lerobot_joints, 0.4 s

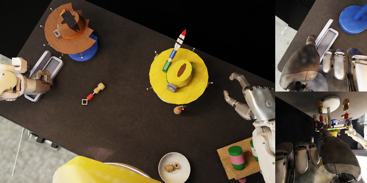R joints 73 -53 -5 78 -90 -28 16, 555 -149 182, 30 67 -68, -88 -8 -47, 38, tips -45 -70 196, -43 -119 200, -22 -78 100, -2 -81 93, 16 -87 81. L joints 76 -92 -24 96 129 -32 2, 332 497 52, 74 33 -59, -6 -84 -54, 80, tips -55 53 193, -56 150 199, -20 79 100, 0 81 94, 18 85 83. Camera 246 37 955, 20 10 -98, 45 -90 0
{"right_j1.pos": 73.4, "right_j2.pos": -53.3, "right_j3.pos": -4.9, "right_j4.pos": 78.0, "right_j5.pos": -90.2, "right_j6.pos": -27.9, "right_j7.pos": 15.9, "right_grip.pos": 40, "right_thumb_x.pos": -45.3, "right_thumb_y.pos": -70.2, "right_thumb_z.pos": 196.4, "right_index_x.pos": -42.9, "right_index_y.pos": -119.1, "right_index_z.pos": 199.9, "right_middle_x.pos": -21.7, "right_middle_y.pos": -78.0, "right_middle_z.pos": 99.6, "right_ring_x.pos": -1.6, "right_ring_y.pos": -80.8, "right_ring_z.pos": 92.9, "right_little_x.pos": 16.2, "right_little_y.pos": -87.5, "right_little_z.pos": 81.2, "left_j1.pos": 76.2, "left_j2.pos": -91.9, "left_j3.pos": -23.6, "left_j4.pos": 95.9, "left_j5.pos": 129.2, "left_j6.pos": -32.4, "left_j7.pos": 2.1, "left_grip.pos": 83, "left_thumb_x.pos": -54.7, "left_thumb_y.pos": 53.3, "left_thumb_z.pos": 192.9, "left_index_x.pos": -56.2, "left_index_y.pos": 150.4, "left_index_z.pos": 198.6, "left_middle_x.pos": -19.6, "left_middle_y.pos": 78.7, "left_middle_z.pos": 100.3, "left_ring_x.pos": 0.0, "left_ring_y.pos": 80.6, "left_ring_z.pos": 93.7, "left_little_x.pos": 18.3, "left_little_y.pos": 85.1, "left_little_z.pos": 82.7}

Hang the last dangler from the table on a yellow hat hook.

{"right_j1.pos": 73.4, "right_j2.pos": -53.4, "right_j3.pos": -4.9, "right_j4.pos": 78.0, "right_j5.pos": -90.2, "right_j6.pos": -27.9, "right_j7.pos": 15.9, "right_grip.pos": 40, "right_thumb_x.pos": -45.6, "right_thumb_y.pos": -70.0, "right_thumb_z.pos": 196.5, "right_index_x.pos": -43.1, "right_index_y.pos": -119.6, "right_index_z.pos": 200.0, "right_middle_x.pos": -21.8, "right_middle_y.pos": -78.1, "right_middle_z.pos": 99.5, "right_ring_x.pos": -1.6, "right_ring_y.pos": -80.8, "right_ring_z.pos": 93.0, "right_little_x.pos": 16.2, "right_little_y.pos": -87.5, "right_little_z.pos": 81.2, "left_j1.pos": 75.4, "left_j2.pos": -91.0, "left_j3.pos": -24.5, "left_j4.pos": 98.6, "left_j5.pos": 128.1, "left_j6.pos": -29.6, "left_j7.pos": 5.3, "left_grip.pos": 46, "left_thumb_x.pos": -48.5, "left_thumb_y.pos": 67.3, "left_thumb_z.pos": 192.9, "left_index_x.pos": -47.4, "left_index_y.pos": 131.1, "left_index_z.pos": 199.1, "left_middle_x.pos": -19.6, "left_middle_y.pos": 78.7, "left_middle_z.pos": 100.3, "left_ring_x.pos": -0.1, "left_ring_y.pos": 80.6, "left_ring_z.pos": 93.7, "left_little_x.pos": 18.3, "left_little_y.pos": 85.1, "left_little_z.pos": 82.7}
